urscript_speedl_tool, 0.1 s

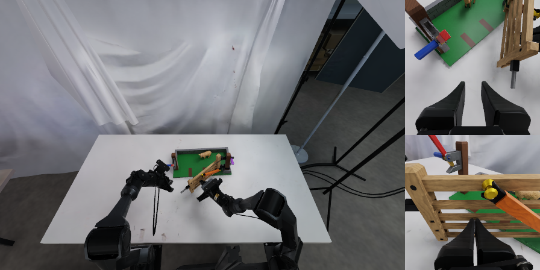R -8 874 427, -59 36 72, 76 -4 65, 0. L -179 811 408, 39 84 39, 76 -5 -64, 24. Camera 967, 0 75 66, 100 1 0

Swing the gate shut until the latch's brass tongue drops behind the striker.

speedl(in_tool([0.000, 0.000, 0.000, 0.00, 0.00, 0.00]), a=5) # right
rq_move(255) # right
speedl(in_tool([-0.043, -0.080, -0.026, 0.24, 0.19, -0.13]), a=5) # left
rq_move(195) # left
